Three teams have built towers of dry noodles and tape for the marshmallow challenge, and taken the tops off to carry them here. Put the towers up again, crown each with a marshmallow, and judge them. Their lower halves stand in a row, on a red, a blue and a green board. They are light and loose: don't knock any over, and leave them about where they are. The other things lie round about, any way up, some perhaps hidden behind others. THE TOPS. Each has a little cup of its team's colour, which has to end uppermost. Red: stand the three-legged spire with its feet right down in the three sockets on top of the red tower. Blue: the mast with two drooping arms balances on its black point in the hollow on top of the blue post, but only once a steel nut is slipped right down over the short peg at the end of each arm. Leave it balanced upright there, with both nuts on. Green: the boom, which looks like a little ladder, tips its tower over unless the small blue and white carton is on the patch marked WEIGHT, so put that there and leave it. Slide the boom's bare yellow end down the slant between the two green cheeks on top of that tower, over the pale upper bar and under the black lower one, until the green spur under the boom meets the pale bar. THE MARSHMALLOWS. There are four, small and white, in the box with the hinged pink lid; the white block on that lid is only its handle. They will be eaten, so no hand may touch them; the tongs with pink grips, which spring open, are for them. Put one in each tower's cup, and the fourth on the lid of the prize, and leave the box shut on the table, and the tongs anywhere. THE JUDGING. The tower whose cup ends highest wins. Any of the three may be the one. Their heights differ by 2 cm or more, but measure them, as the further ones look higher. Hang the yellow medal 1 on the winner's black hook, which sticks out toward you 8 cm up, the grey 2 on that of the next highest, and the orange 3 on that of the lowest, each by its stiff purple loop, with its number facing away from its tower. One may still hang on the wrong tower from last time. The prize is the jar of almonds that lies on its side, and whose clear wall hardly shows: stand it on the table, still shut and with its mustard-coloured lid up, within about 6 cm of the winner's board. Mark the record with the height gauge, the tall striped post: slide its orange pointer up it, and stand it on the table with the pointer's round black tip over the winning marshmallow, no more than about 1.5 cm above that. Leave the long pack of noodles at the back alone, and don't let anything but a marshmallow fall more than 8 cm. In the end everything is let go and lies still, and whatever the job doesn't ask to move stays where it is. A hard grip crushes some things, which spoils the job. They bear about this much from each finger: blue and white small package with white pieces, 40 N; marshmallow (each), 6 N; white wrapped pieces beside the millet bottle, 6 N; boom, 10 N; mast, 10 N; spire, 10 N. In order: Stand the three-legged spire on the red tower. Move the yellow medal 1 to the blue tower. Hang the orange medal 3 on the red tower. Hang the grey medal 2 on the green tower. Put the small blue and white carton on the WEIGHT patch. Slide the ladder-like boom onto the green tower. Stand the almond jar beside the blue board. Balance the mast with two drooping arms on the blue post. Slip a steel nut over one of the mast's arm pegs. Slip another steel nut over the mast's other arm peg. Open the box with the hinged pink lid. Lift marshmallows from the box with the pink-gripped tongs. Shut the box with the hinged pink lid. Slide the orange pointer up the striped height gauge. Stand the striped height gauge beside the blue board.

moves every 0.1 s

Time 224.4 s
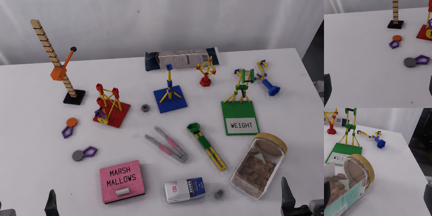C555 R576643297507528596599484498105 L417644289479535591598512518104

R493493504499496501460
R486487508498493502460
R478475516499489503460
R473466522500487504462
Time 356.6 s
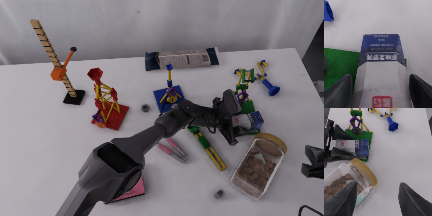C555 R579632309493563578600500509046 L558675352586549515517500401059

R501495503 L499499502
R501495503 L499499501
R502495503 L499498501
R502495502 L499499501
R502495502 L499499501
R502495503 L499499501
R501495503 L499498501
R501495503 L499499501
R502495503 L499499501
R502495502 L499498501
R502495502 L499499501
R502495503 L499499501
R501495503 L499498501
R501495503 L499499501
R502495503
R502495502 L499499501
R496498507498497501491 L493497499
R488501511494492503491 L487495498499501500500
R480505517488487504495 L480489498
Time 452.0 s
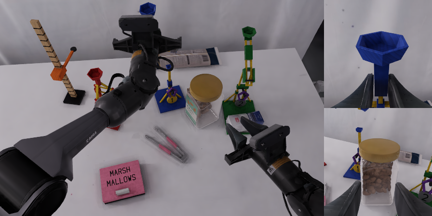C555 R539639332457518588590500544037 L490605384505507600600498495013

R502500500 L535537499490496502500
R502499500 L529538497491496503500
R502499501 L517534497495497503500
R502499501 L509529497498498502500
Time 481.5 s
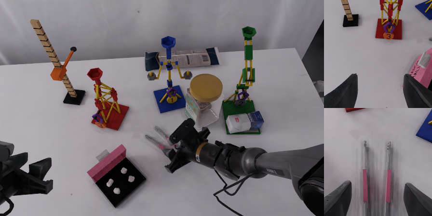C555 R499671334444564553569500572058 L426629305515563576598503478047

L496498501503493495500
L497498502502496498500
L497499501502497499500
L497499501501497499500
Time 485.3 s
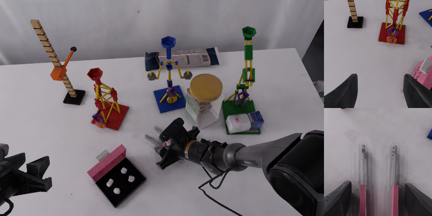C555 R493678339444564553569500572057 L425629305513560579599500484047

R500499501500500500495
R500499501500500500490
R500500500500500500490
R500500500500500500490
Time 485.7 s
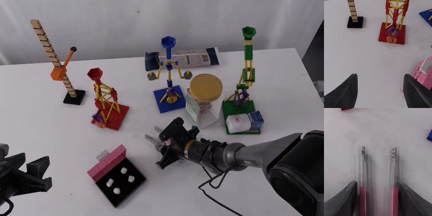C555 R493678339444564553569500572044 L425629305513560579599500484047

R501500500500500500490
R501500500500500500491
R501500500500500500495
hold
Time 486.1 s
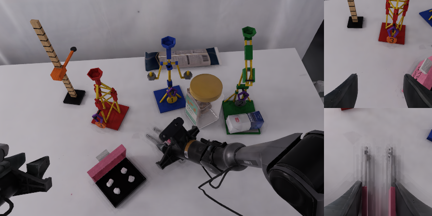C555 R493678339444564553569500572035 L425629305513560579599500484047

hold
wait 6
R500490499
R500481498
R499473494498500497500
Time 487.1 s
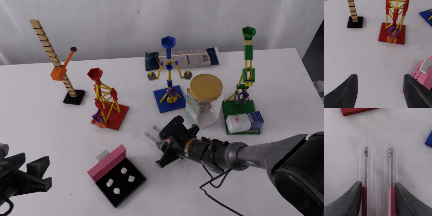C555 R492674339444563553569500573035 L425629305513560579599500484047

R498471489497500494500
R495475478494500489500
R492478468492500484500
R493480457490502483500
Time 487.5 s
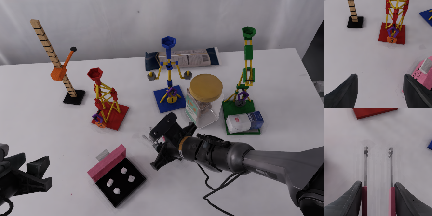C555 R490666331451572549568496573035 L425629305513560579599500484047

R496479450489504483500
R494478444486506487500
R490477440484508490500
R480482437483507492500
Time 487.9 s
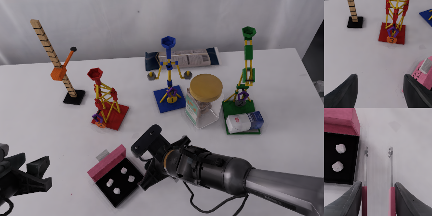C555 R487659313464584541569495572035 L425629305513560579599500484047

R471487435482506493500
R467496441485503493500
R465503447487501493500
R471516465490501493500
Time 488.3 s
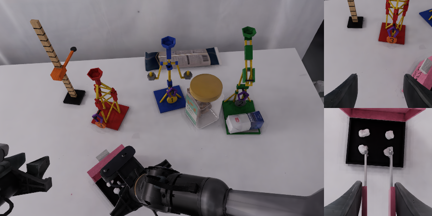C555 R475656294470591529570500571035 L425629305513560579599500484047

R477524480493501494500
R486526495496502496500
R492524504497502497500
R496514504
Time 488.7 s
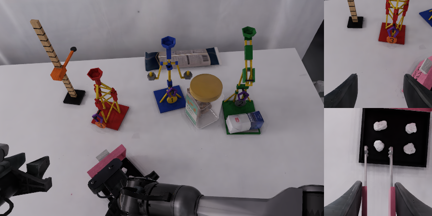C555 R471664291475593525570500571035 L425629305513560579599500484047

R497506503
R498501502
R499500502
R499500502
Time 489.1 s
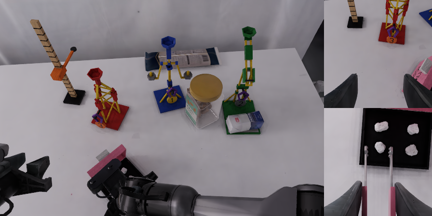C555 R470665292475593525570500571035 L425629305513560579599500484047

hold
hold
hold
R501501502
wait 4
R500506501
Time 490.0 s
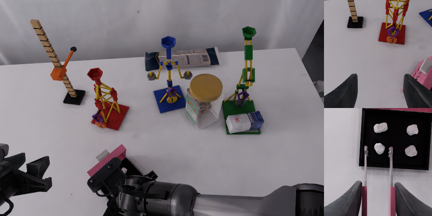C555 R470665292475594525571501570035 L425629305513560579599500484047

R499510503
R498511503
R497510503
R497508503
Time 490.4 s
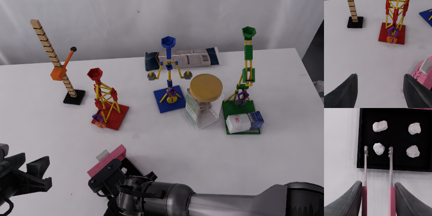C555 R470668293476594524571501570035 L425629305513560579599500484047

R497508503
R498506503
R498505502
R498506503
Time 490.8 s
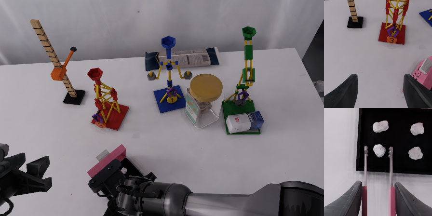C555 R469671293475594524571501570035 L425629305513560579599500484047

R498505502
R499503502
hold
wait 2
R500501502501500499495
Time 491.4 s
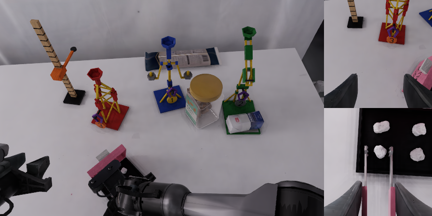C555 R469671293475594524571501570034 L425629305513560579599500484047

R500502501501500499495
R500501501501500499493
R501500500500500499493
R501500500500500500493
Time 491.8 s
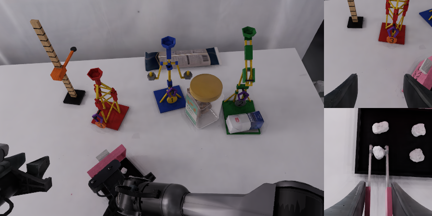C555 R468672294476594524571500570027 L425629305513560579599500484047

R501500500500499500493
R501500500500499500495
R501500500500500500495
R501500499500500500506
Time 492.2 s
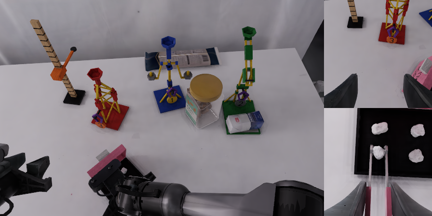C555 R468672294475594524572501570026 L425629305513560579599500484047

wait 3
R503490495
R507481490500499499500
R511469487
R515463484
R515455498501500500500
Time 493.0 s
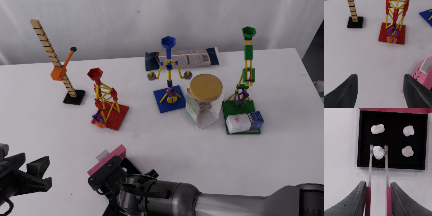C555 R470664293475593525572501570026 L425629305513560579599500484047

R513449513502500501500
R509443533503500503500
R507439548504500505500
R503445557505499506500
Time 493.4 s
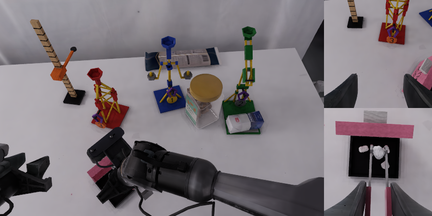C555 R472645304470591529572501569026 L425629305513560579599500484047

R500452561506499507500
R493463565507498508500
R488472567507497509500
R487471566509497510500
